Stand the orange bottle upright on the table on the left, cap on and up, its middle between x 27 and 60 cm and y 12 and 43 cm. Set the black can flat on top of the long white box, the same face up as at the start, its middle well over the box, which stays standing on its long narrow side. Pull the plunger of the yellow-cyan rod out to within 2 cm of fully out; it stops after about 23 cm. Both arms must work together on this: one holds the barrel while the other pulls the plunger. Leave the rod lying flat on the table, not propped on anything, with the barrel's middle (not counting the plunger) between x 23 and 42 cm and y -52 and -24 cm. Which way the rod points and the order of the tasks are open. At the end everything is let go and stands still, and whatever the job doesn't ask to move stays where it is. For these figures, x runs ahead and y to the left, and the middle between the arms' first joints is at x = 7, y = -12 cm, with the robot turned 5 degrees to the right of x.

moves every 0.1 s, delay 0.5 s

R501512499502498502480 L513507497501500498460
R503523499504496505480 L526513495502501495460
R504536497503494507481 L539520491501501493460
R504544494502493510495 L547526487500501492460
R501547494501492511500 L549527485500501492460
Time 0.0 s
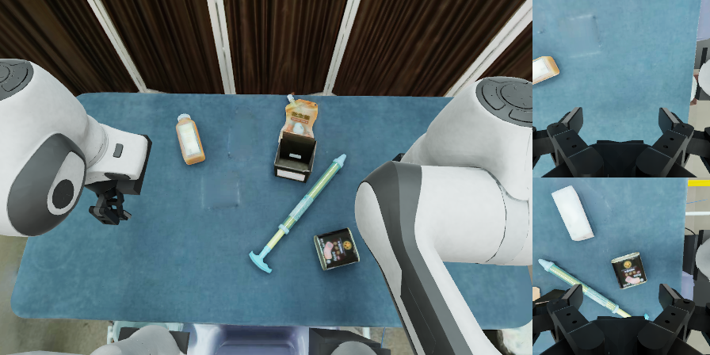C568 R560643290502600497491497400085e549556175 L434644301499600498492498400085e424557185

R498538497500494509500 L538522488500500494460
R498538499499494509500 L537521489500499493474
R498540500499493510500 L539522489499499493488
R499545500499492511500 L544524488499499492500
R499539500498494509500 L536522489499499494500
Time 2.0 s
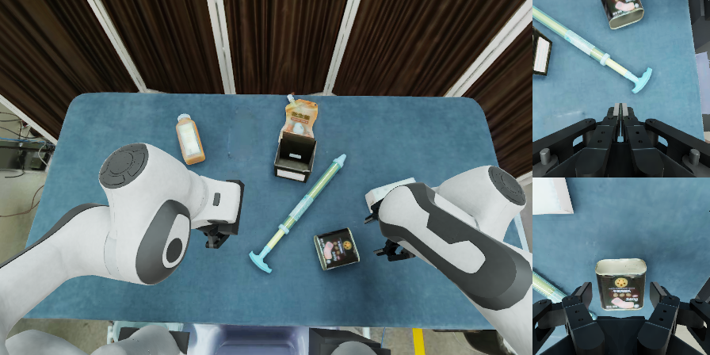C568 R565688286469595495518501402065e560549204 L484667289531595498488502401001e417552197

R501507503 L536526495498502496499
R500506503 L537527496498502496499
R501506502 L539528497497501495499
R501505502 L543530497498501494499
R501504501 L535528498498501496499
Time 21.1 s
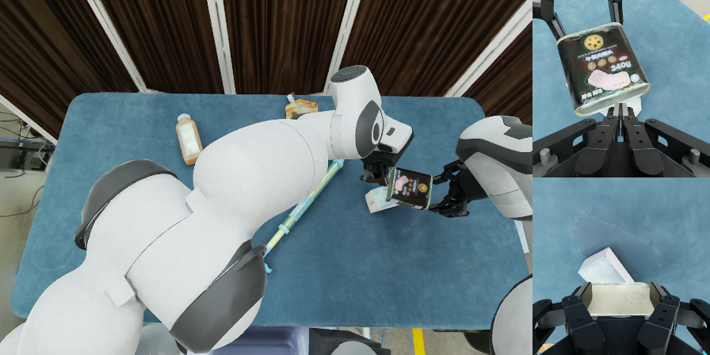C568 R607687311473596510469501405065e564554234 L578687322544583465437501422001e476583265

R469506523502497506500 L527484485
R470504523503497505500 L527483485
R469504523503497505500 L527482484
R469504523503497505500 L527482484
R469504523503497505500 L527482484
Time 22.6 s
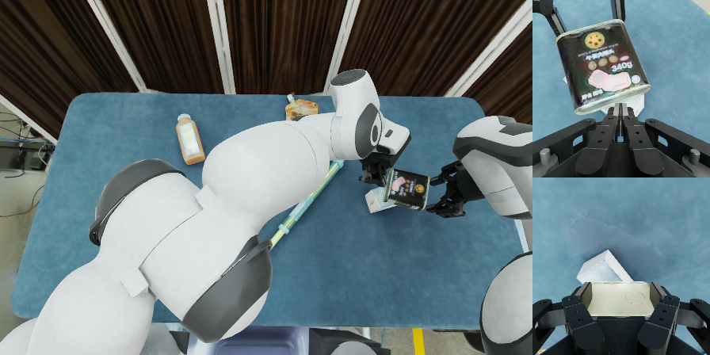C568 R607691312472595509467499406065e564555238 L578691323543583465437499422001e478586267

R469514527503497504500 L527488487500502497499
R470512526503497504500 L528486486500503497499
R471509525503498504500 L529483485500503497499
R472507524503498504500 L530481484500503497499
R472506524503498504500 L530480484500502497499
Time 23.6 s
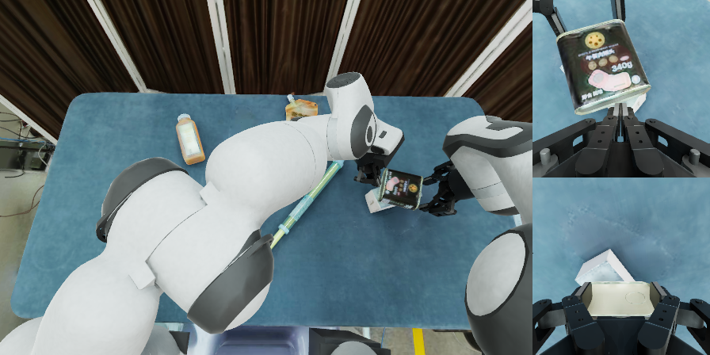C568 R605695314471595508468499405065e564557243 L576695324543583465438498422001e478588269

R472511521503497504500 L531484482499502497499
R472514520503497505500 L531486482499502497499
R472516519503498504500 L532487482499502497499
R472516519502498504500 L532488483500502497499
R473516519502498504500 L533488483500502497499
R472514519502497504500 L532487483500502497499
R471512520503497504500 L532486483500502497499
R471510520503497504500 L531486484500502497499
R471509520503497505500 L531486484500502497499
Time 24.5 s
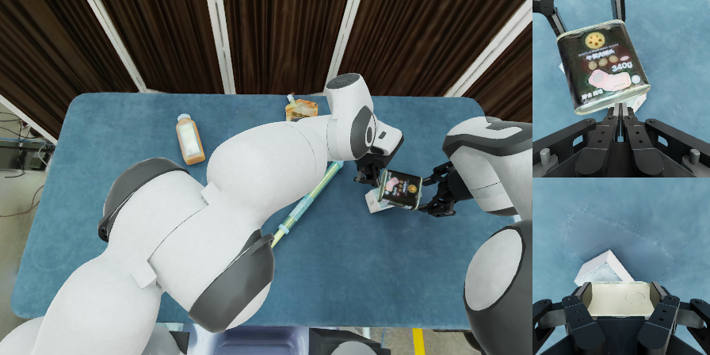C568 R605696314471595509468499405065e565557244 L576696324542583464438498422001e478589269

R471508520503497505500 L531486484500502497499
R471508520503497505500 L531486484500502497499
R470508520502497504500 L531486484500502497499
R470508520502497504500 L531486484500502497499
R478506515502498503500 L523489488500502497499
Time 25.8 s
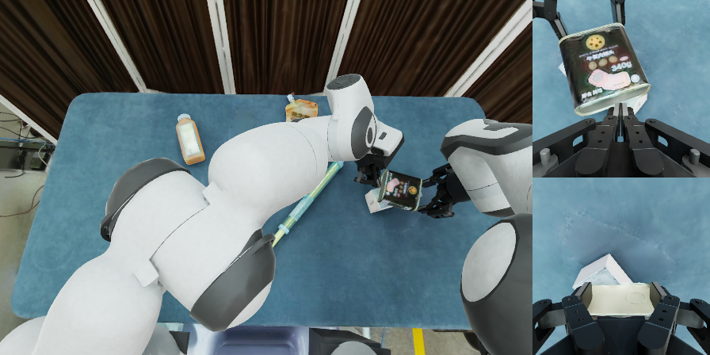C568 R606698313471595509467499406065e565558245 L577697324543583464437499422001e478589269

R515480497 L482442493500500500499
R510468499501497500500 L471441485500498500499
R505458502501496500500 L460448480500496501499
R499456503501496500500 L453459475499494502499
R484465505501492499500 L448470472499493503499
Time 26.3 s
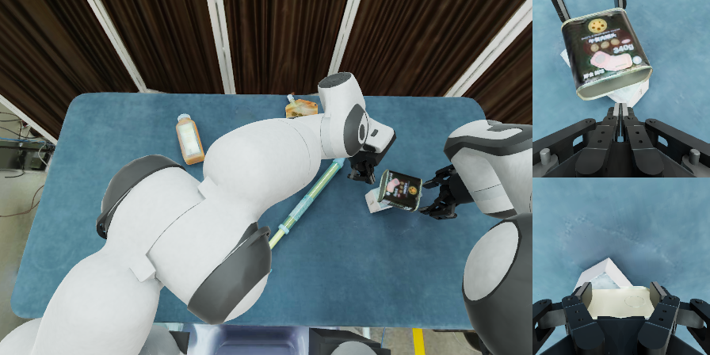C568 R608698312472595509466499406065e565558244 L573698328543583466438500421001e476588270

R471477505501488498500 L447477472500491503499
R460488504500485497500 L446481471501491502499
R464497503499489498500 L459484475501493502499
R461501503499488497500 L458484475501493501540
R461502503500486496500 L457483476501493501540
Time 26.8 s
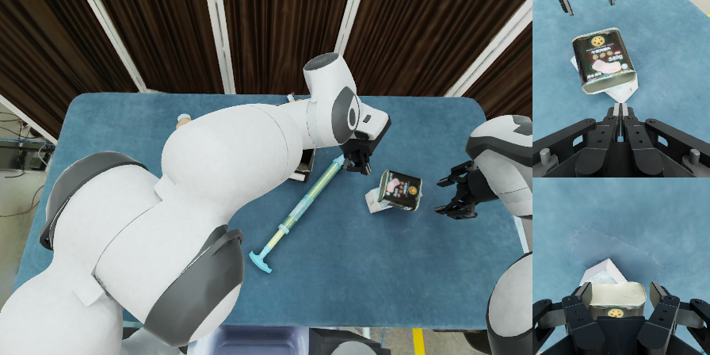C568 R612687310472596508469499405065e565555237 L564683328546583467441501419001e469577266

R458502504500484496500 L452482475501492501540
R466501505501489496500 L461483478501494501533
R465500506502488496487 L459482477501494501521
R464500505502487496487 L457482476501494501509
R459500505502485495487 L452482475501492501500
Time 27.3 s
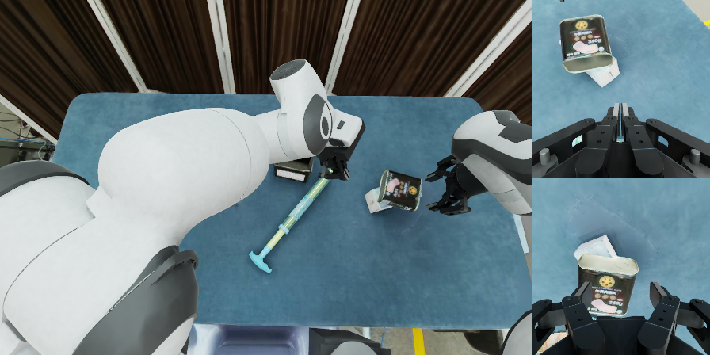C568 R602682311473596503485499401065e563552229 L549680323547584472449499414009e460566258

R467500505502488496500 L461484478501494500500
R465500505503488496500 L459483477502494500500
R463501504503486496500 L458483476502493500500
R459501504503484496500 L453483474502492501500
R466501504503488497500 L462485477501494501500
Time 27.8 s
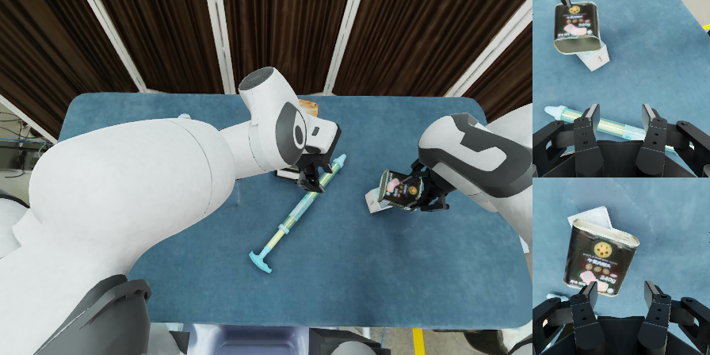C568 R589682311477597497502498400053e561551227 L536677319548585476457499410048e452559251

R465501504503487497500 L460484476501494500500
R464502504503486496500 L459484476501493500500
R459502504503484496500 L454484475501492501500
R466502504503488497500 L463486477501493501500
R464504504504487497500 L461485476501493501500
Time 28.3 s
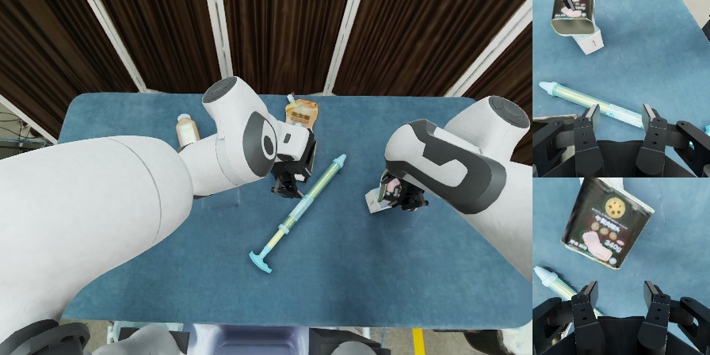C568 R576682312481598494519498402052e559550224 L522675316549585481465499406048e444554243

R463506504504486497500 L459485475501492501500
R458507504504484497500 L453485474501491502500
R466506503503487497500 L462487477500493502500
R464508504503486497500 L459487476500493502500
R462511504504485497500 L457487475500492503500
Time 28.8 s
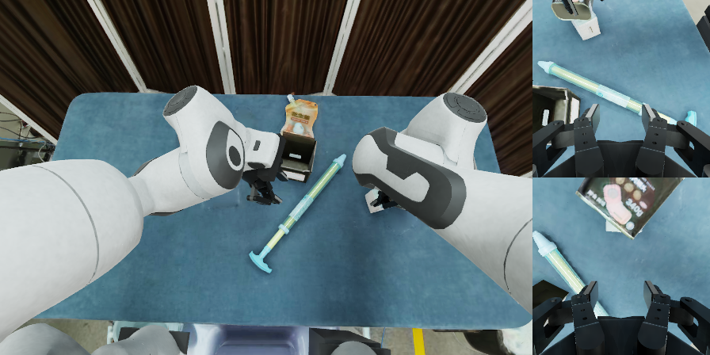C568 R564682312486599493535498406052e556550223 L509672312550585485472500404048e436550234

R458514504504483497500 L452487473500492504500
R455518504504482497500 L457488474500493503500
R458520505503483498500 L465489475500494503500
R464521506503485498500 L474490476499496502500
R471522507502486498500 L480493478499497502500
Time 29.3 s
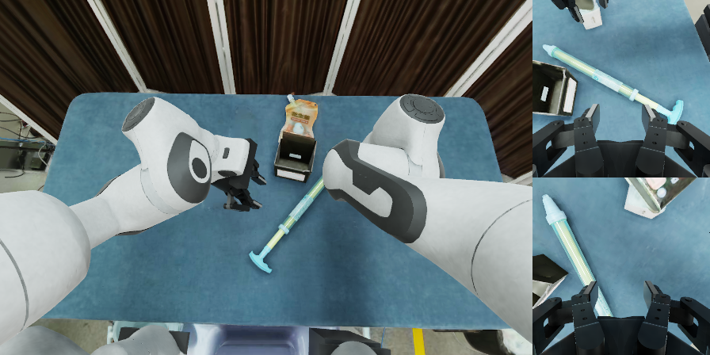C568 R552684313491599493549499413052e554550223 L496669309552585490481500402048e428549224

R476521508502488498500 L484494481499498502500
R480519507501490498500 L488496483499499503500
R482517508501491499500 L491497484498500503500
R483516508501492499500 L493497485498500503500
R484515509501492499500 L493497486
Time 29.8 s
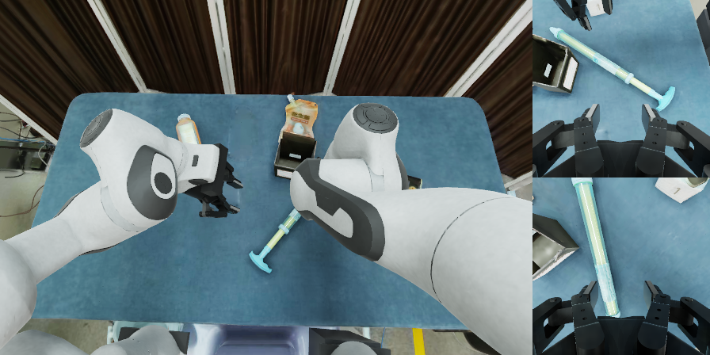C568 R538686313495600496564500423052e551550224 L484666305552585496489501401048e422549213

R484515509501492499500 L493497486
R483515509501493500500 L494497486
R485514509501494500500 L495497488
R487513509501495500500 L496497491
R490512509501495500500 L498497495
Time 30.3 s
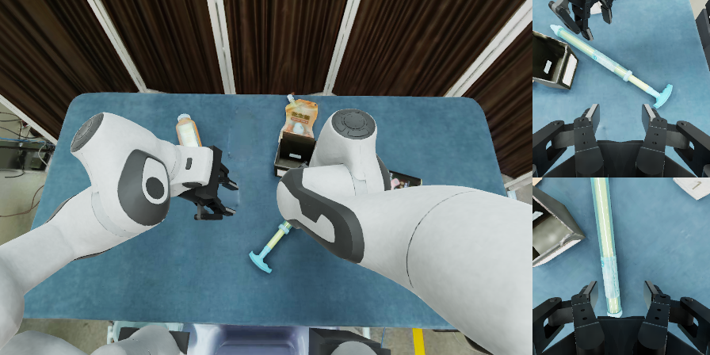C568 R533689313497600496570499429052e549551227 L482665304552586496490501400048e420549210

R491511509501496500500 L499499498
R492511509501496500500
R492511509500496500500 L500502502
R493510507500497500500 L500502503
R494508506 L501502503
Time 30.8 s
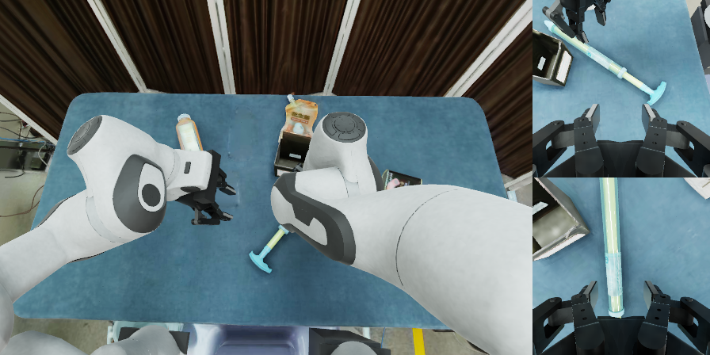C568 R531690313498600497573500431052e548551228 L480665301550587495490500400048e419550207

R497505504 L501502503
R499501502 L501502503
R500498500 L501502503
R500496499 L501502503
R500496498 L501502503
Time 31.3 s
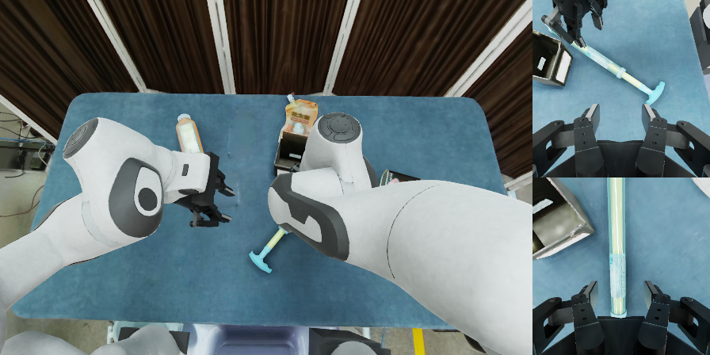C568 R529692314498600497575500434052e548552230 L480664300550587495490500400048e418550206

R500496498 L501502503
R500497498 L501502503
R500497498 L501501503
R500497498 L501501502
R500497498
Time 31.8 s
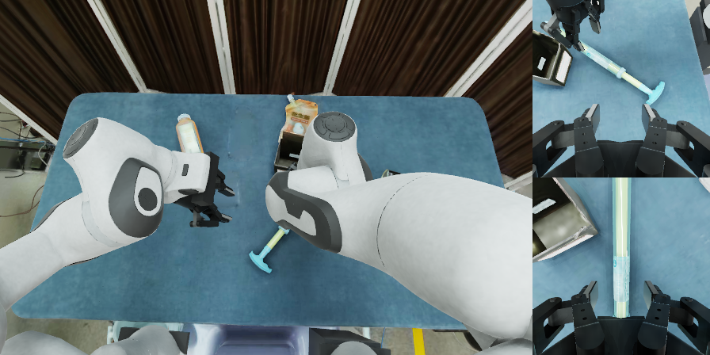C568 R529694315498600497575499434052e546552233 L480664300550587495490500400048e418550206

R501497498
R501497498
R501498497
R501499497
R502500496
R501500497
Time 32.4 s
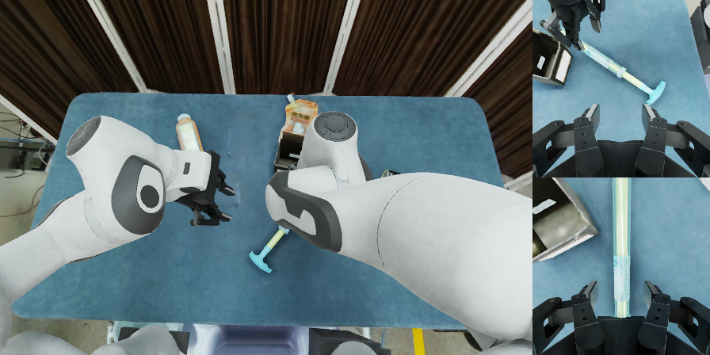C568 R528694316498600497575500434052e547552233 L480665301549587495491499400048e419550207

R501500498
hold
hold
hold
R500512499
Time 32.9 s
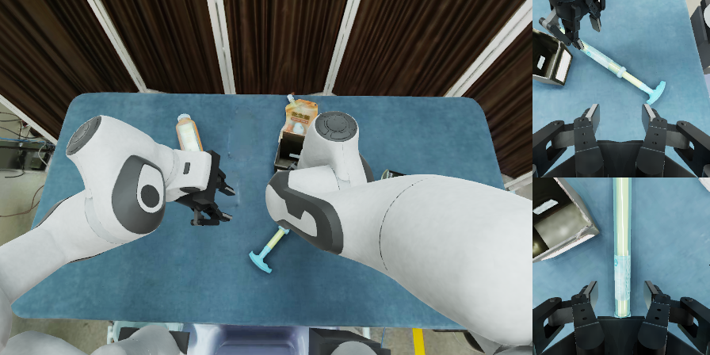C568 R528693315498600498575500434052e547552232 L480665301549587495491499400048e419550207

R500524499
R499535500
R498543503
R498545505
R496542507
R496537507
R495531508
R495526510
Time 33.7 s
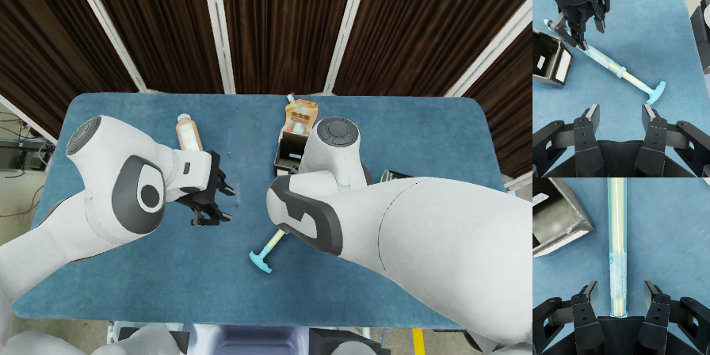C568 R529696313497600497575500434052e546553233 L480665301549587495491499400048e419550207

R495522511
R496519511
R496519511
R496520511
R496522510
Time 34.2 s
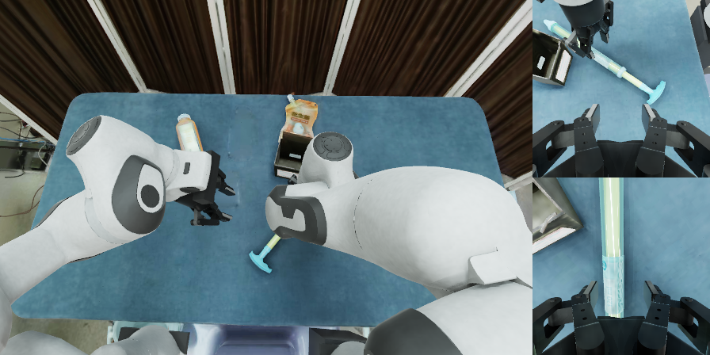C568 R529706312498600496575499434052e544556241 L480665301549587495490500400048e419550207

R496520510
R496518510
R496515511
R495513511
R496512509
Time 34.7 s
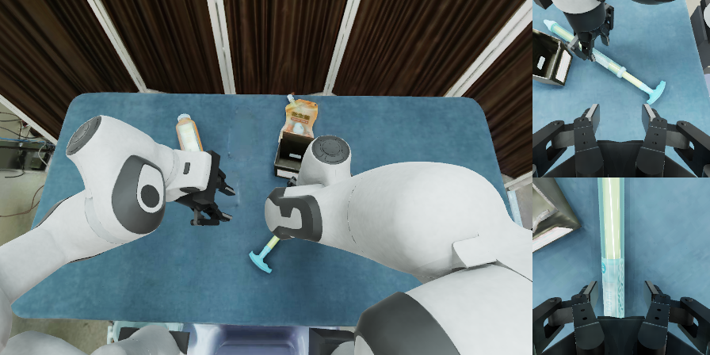C568 R529709312498600497575500434052e543557244 L480665301549587495490500400048e419550207

R498510505
R499507502
R500503500500500500460
R500499499500500500460
R500496499500500500460
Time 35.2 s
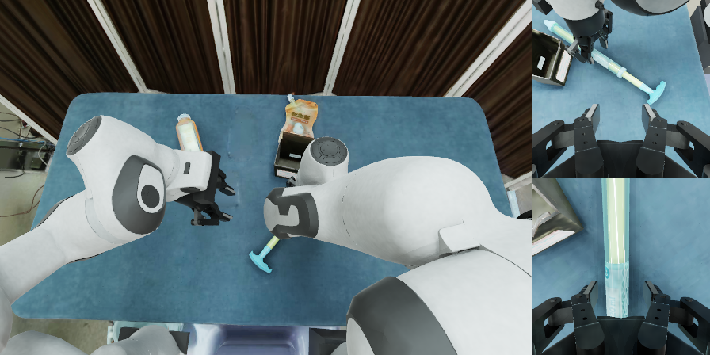C568 R528712313497600498575500434052e542559247 L480665301549587495490500400048e419550207

R500496499500500500463
R500496498500500500475
R500496498500500500474
R500496498500500500474
R500496498
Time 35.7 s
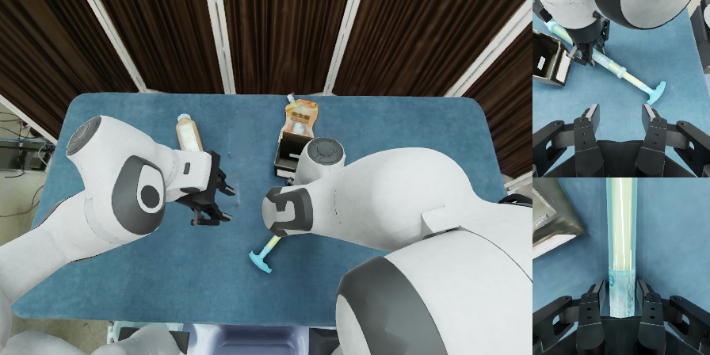C568 R528715315498600497575500434031e541561250 L480665301549587495490500400048e419550207

R500496498
R500496498
R500496498
R501496498
R501497497
R501499496
R501500497
R501500498
hold
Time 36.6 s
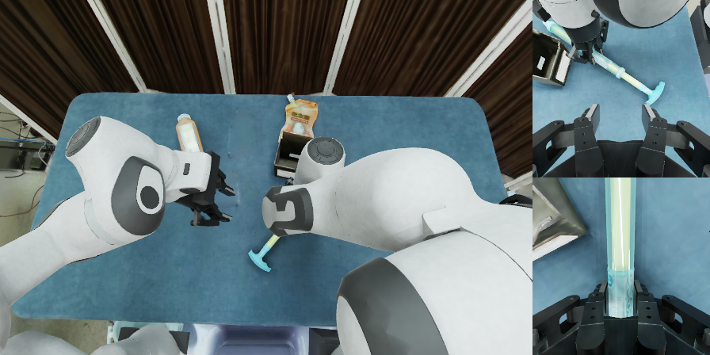C568 R528715315498600498575500434026e541561250 L480665301549587495490500400048e419550207

hold
R500486500
R500471500
R499457498500504500490
R499448497501506499490
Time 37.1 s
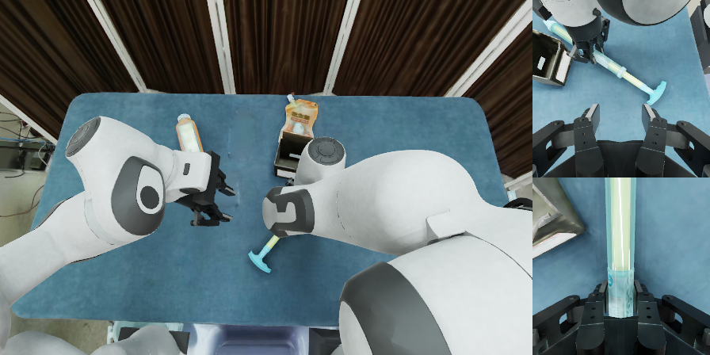C568 R528714314498600497575500434026e541560249 L480665301550587495490500400048e419550207

R499445494501509499490
R499459493501507499490
R499461491501509499490
R499462490501511498490
R498459490501514497490
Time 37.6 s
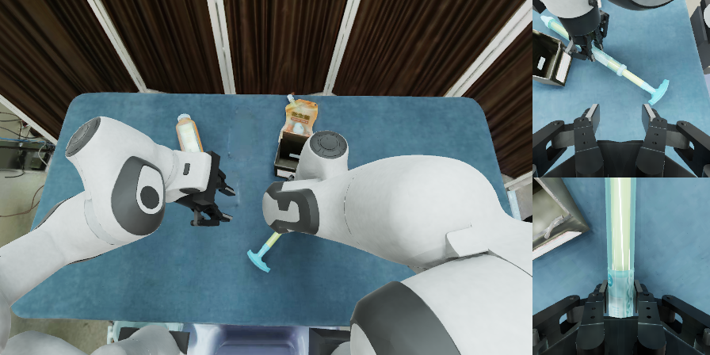C568 R528707314497600496574500433026e543557244 L480665301550587495490500400048e419550207

R498466493501511498490
R497464490501515498490
R496463487501520498490
R497472490501517498490
R496480488502518498490
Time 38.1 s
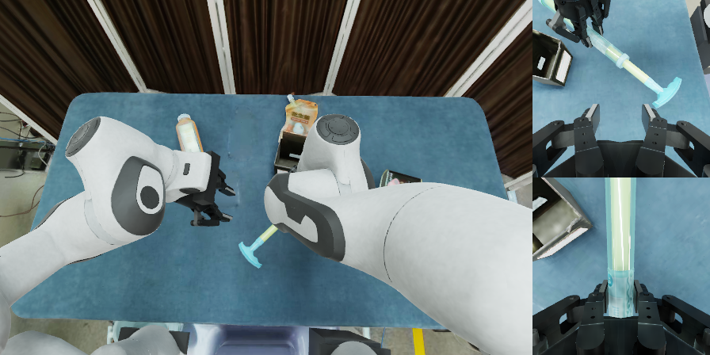C568 R527690312496600496566500425026e548551228 L480665301550587495490500400048e419550207

R495487487502521498490
R495494484501525497490
R495498484501527497490
R495499484501527498490
R496499485501528498490
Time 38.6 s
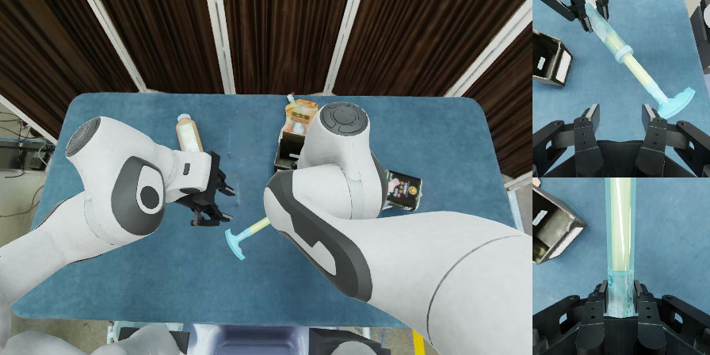C568 R525677308495600497550500413026e551549215 L480665301550587495490500400048e419550207

R497509486501528498490
R496519487502528499490
R497533492502521500490 L498506501
R498543497502514500490 L495512501
R498551501501510500490 L493518501
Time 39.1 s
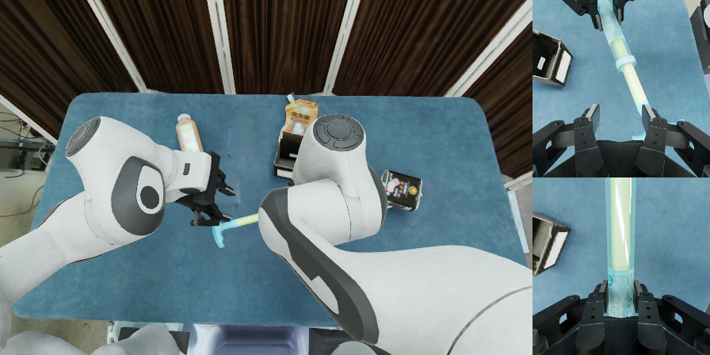C568 R522675302496600498521499402026e552549208 L480665301550587495490500400048e419550207

R497544506501507500490 L493519501
R496548509500505501490 L490529502
R495551510500504501490 L486538503
R495551510500503501490 L485543504
R495545509 L484545504
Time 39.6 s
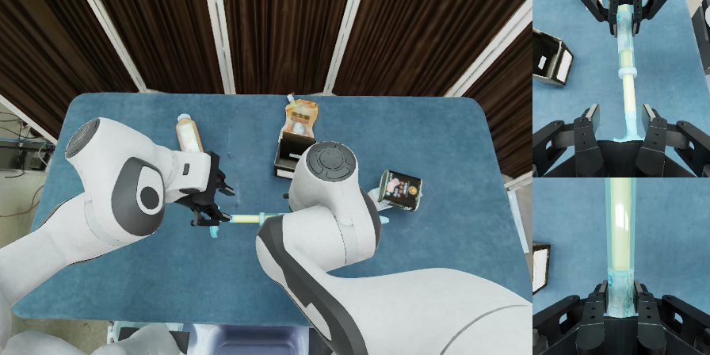C568 R521682295497600500496500400026e551549207 L480665301550587496491500400048e419550207

R495537509 L486542504
R495528510 L488537505
R494521511 L490531505
R494517512 L492526505
R494514512 L495518506
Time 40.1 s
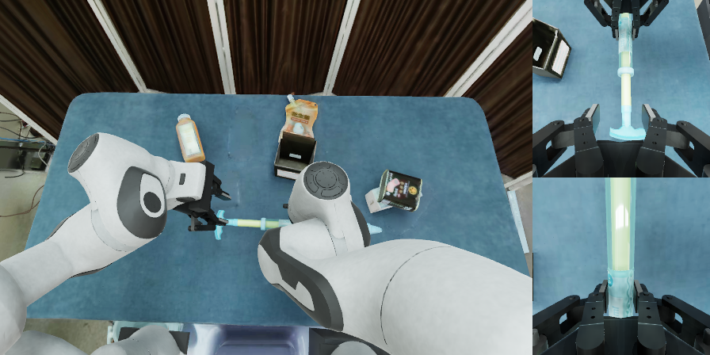C568 R522697295497600500492500400026e548550220 L476674300551586497492501400048e420549212

R494512511 L496515506
R495511511 L496514507
R495510511 L496514508
R495510511 L495516508
R495510511 L495517508
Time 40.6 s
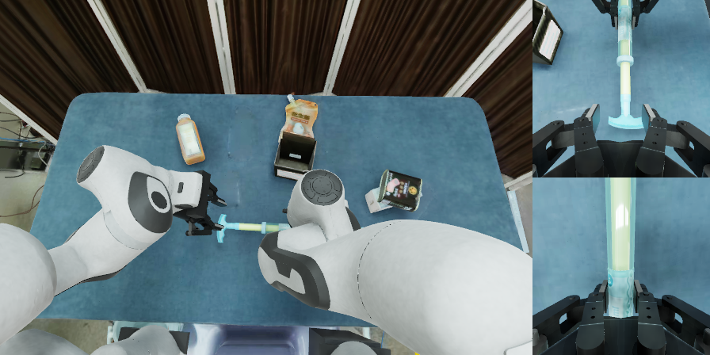C568 R522704294497600500492499400026e545551229 L473684300550587496492500400048e424549221

R496510509 L495516508
R497509505 L497513508
R499507502 L498510508
R500503500 L499508508
L499507507
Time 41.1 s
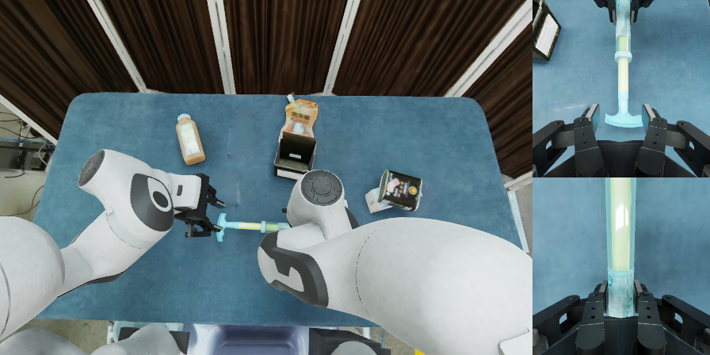C568 R521704295497600501491500400026e545552230 L472687300550586496492500400048e425549224

R500497499 L498507507
R500496499 L498506506
R501496499 L499505505
R501496499 L500503502
R501496499
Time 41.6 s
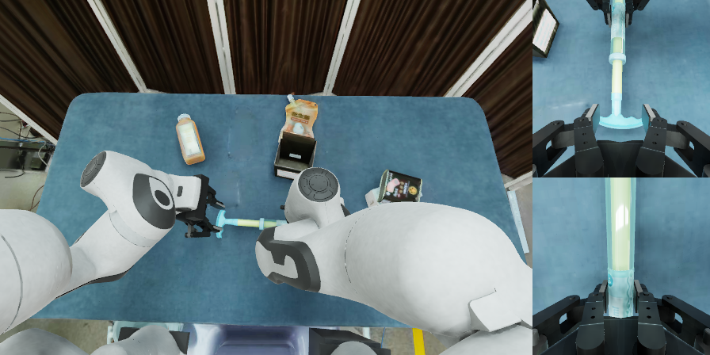C568 R520708297496600500490500400026e543553235 L471689300550587496492500400048e426549226

R501496499
R501496499 L501498499
R501496499 L500497499
R501497498 L500497499
R501498498 L500497499
